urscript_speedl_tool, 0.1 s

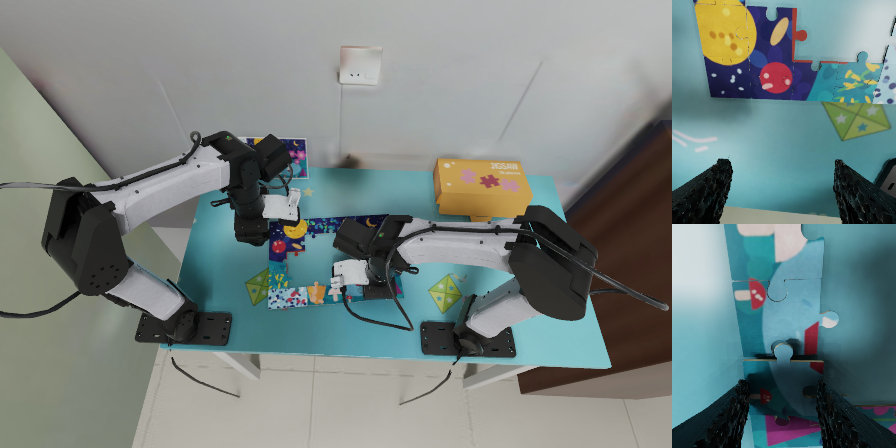R 92 804 296, -3 100 3, -6 -3 100, 44. L -167 717 397, -1 100 -1, 10 -1 -99, 66. Camera 826, 1 87 50, 100 -1 0

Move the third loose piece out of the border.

speedl(in_tool([-0.012, -0.003, 0.018, 0.11, -0.13, -0.02]), a=5) # right
rq_move(170) # right
speedl(in_tool([0.000, 0.000, 0.000, 0.00, 0.00, 0.00]), a=5) # left
rq_move(76) # left
